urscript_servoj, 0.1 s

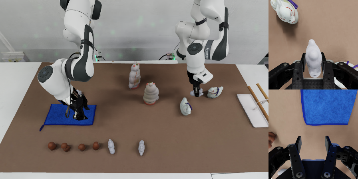R joints 51 28 -53 -101 39 114 77, 634 -290 106, 0 23 -97, -100 4 1, 54. L joints -30 -7 10 -136 28 128 -109, 488 376 99, 9 33 -94, 97 -23 2, 35. Camera 1036 -40 875, -59 2 -80, 1 100 2
servoj([0.8904, 0.4934, -0.9246, -1.7554, 0.6882, 1.9890, 1.3458]) # right
rq_move(97) # right
servoj([-0.5241, -0.1186, 0.1737, -2.3735, 0.4880, 2.2286, -1.8959]) # left
rq_move(155) # left

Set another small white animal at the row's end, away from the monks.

servoj([0.8956, 0.4427, -0.9172, -1.7774, 0.6466, 1.9703, 1.3546]) # right
servoj([-0.5334, -0.1369, 0.1689, -2.3593, 0.4701, 2.1894, -1.8572]) # left
rq_move(255) # left
